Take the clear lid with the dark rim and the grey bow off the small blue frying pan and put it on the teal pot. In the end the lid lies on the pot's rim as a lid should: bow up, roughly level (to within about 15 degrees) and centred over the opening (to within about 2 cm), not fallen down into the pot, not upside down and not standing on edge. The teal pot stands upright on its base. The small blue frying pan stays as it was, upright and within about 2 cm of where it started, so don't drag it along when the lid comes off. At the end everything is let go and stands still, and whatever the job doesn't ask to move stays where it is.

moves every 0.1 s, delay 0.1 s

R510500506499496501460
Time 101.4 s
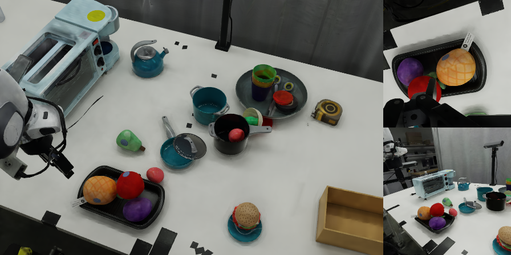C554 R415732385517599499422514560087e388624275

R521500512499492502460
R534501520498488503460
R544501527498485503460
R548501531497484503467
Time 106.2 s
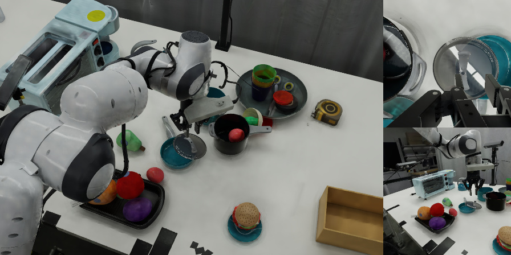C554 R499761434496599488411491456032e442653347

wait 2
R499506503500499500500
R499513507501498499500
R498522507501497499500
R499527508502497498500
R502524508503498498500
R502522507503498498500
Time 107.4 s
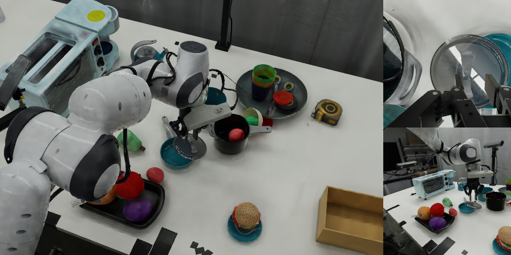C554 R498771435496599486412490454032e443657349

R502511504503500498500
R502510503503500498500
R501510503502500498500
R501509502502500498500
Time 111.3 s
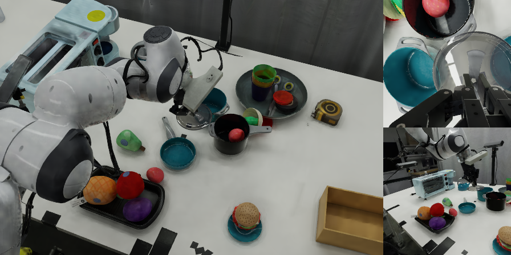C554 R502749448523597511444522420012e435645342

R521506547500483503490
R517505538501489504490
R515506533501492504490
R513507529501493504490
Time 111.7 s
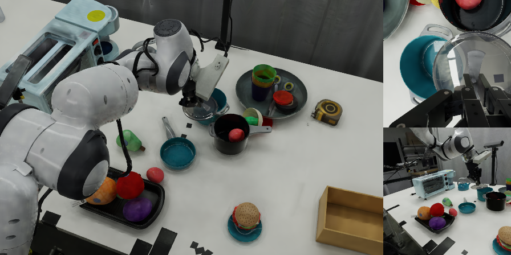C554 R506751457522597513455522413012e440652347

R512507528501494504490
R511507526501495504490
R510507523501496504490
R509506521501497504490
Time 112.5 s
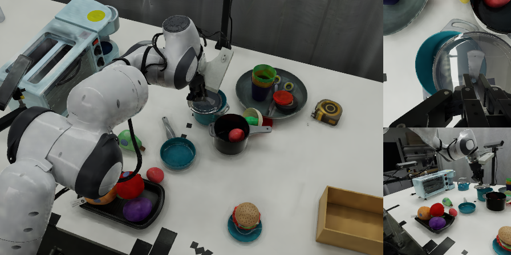C554 R509753465520597515464521409012e443660352

R505503513501499504490
R505502510501500504490
R504501509501500504490
R504501508501500504490
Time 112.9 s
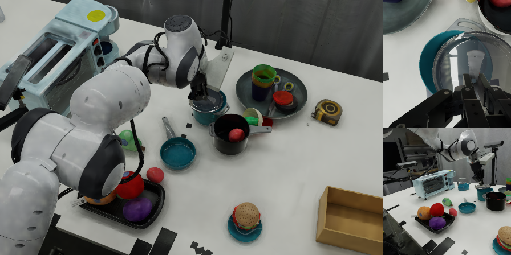C554 R510754466520597515465521409012e444662353

R503501508501500504490
R504500508502500504490
R505496509503500503490
R505492508
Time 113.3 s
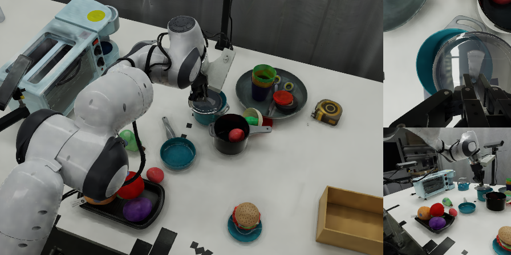C554 R510756467516598514464520409012e445664353

R503491505
R500493503
R498497501
R498500499
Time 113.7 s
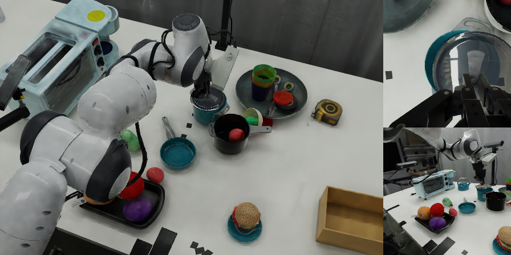C554 R511754468516597517464521409012e446666353

R499501498
R499501498
R499501498
R499501498
R499501498
R499501498
R499501498
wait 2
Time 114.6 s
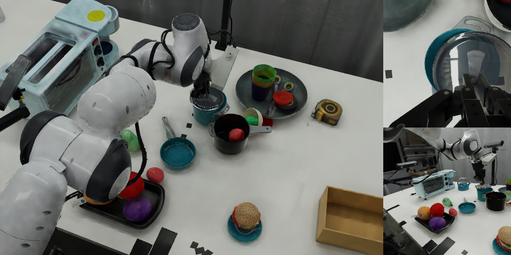C554 R510754468516597516464521409012e446666353

hold
R501498499
R501498499
R504498505
R507499511501501498490
R508501515
R510504518
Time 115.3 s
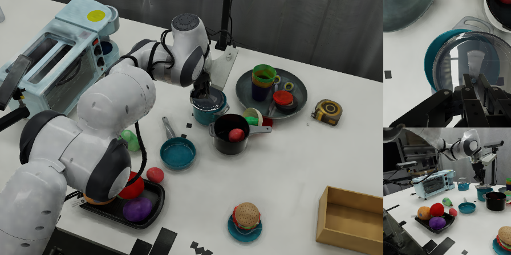C554 R511754469516597516464521409012e446666354

R509509517
R509513514
R508514511
R508513509
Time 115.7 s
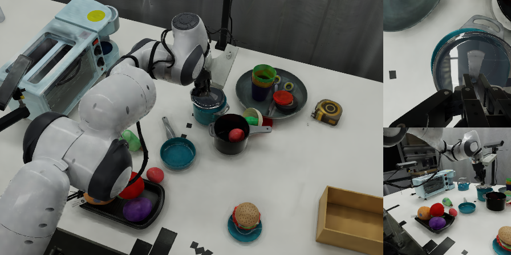C554 R511756471517597517464522409012e446669356

R507510508
R507509508
R506508507
R506508506
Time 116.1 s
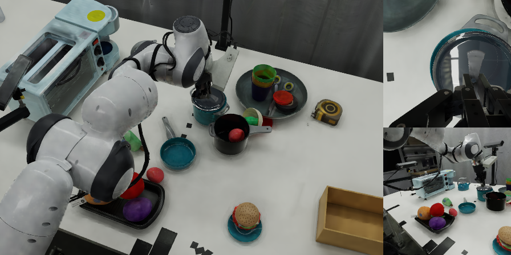C554 R512759472516597517464522409012e446672356

R506508506
R506507506
R506506506
R506504506
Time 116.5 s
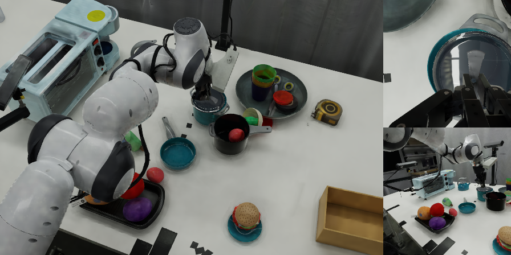C554 R512760471516597516464521409012e446672357

R506503506
R506503507
R506503507
R506503507
R506503506
R505502505
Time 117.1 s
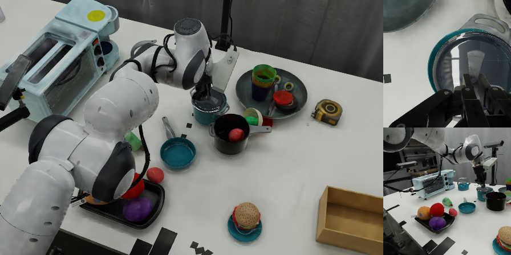C554 R512761472516597516464521409012e447673357

R504502503
R502501502
hold
hold
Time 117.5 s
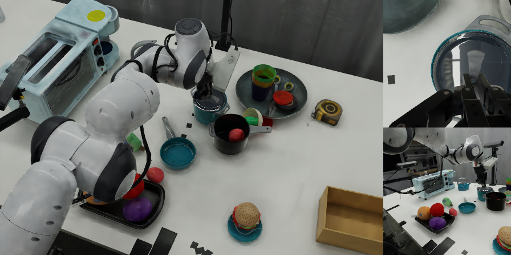C554 R513761473517597517464522410012e447675358

hold
R500501499
R500501498
R500501498
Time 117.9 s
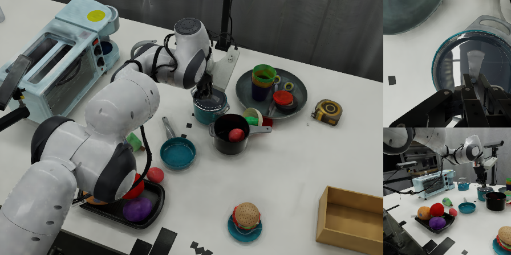C554 R513761473518597517464522410012e447675358

R499501498
R499501499
R499501499
R499501499
R499501499
R499501499
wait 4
R499500498500500500514
R499500498500500500506
R499498498500500500510
R499497498
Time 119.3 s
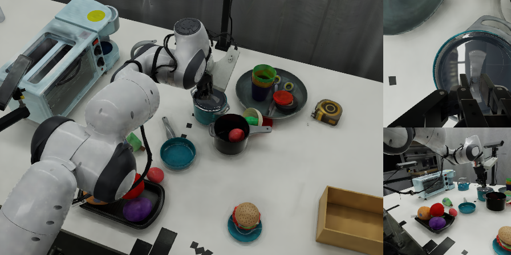C554 R513761473518597517464523410019e447675358

R498492497500500501513
R497489496500500501510
R496479495500500501531
R495470493500500501523
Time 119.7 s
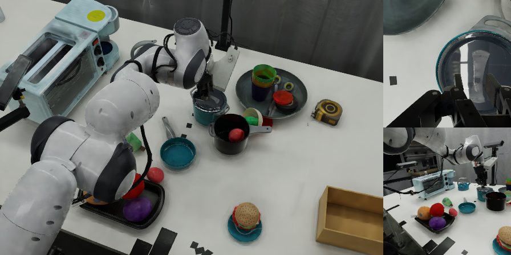C554 R513761474518597517464523410033e447674357

R493458490500500501540
R490449487499500501540
R488448484499500501535
R486450482498500501525
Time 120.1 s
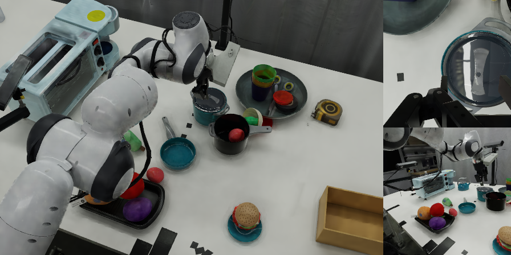C554 R513751473519596519464525410071e446670356

R487460482498500502516
R488469483498500502507
R490479486
R492486489
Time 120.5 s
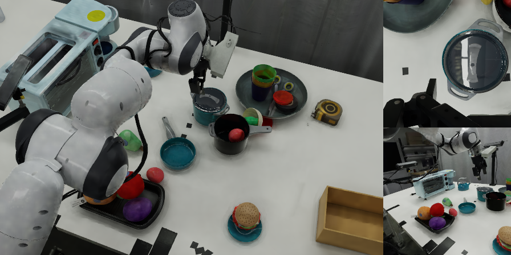C554 R511743471519596518465524410087e444664353

R493489491
R494490492
R494489493
R495488494
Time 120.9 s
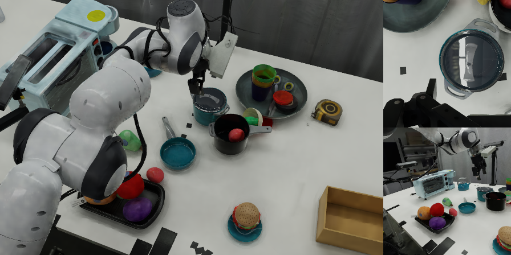C554 R511743470519597517465523409087e444662352

R495488494
R495491496
R496496498
R497500500
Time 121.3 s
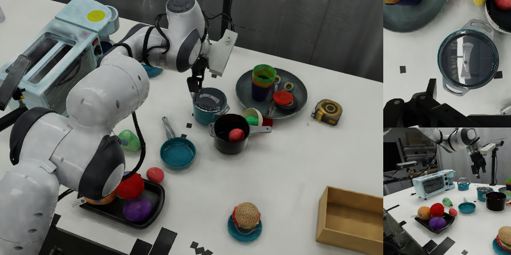C554 R510739468519597517464523409087e444660351

R499503501
R500503501
R501502502
R502501502
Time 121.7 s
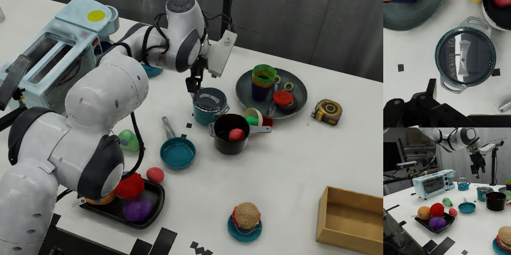C554 R509740468517597517464522409087e443660351

R502500503
R502500503
R502500503
R502500503
R502500503
R502500503
R502500503
R502500503
R502500503
R502501502
R501501502
R501501502
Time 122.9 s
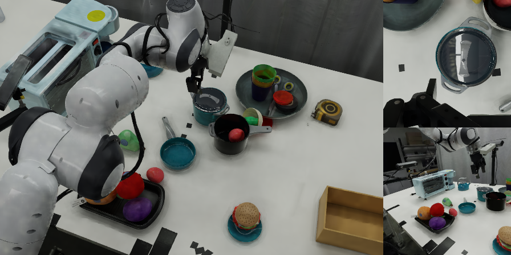C554 R509740468517597517464522410087e444660351

hold
hold
hold
hold
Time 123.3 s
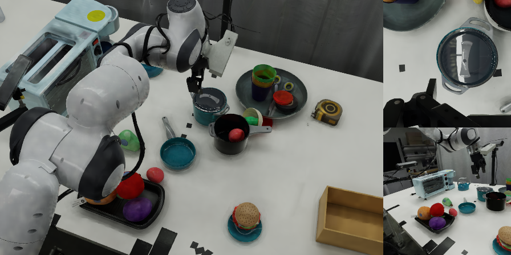C554 R510740468517597517464522409087e444660351

hold
hold
hold
hold
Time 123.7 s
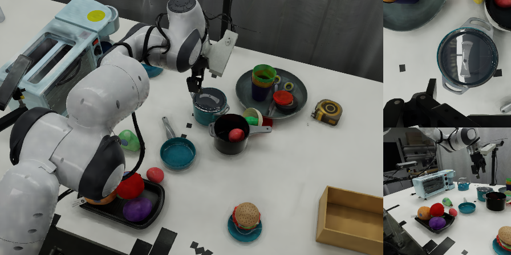C554 R510740469517597517464522409087e444660351

hold
hold
hold
hold
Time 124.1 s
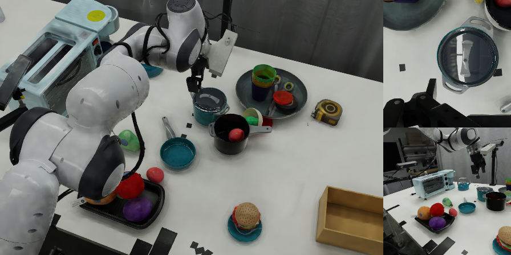C554 R509740469517597517464522409087e444660351

hold
hold
hold
hold
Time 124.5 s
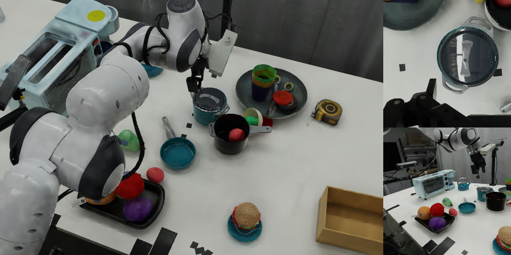C554 R509740469517597517464522409087e444660351

done
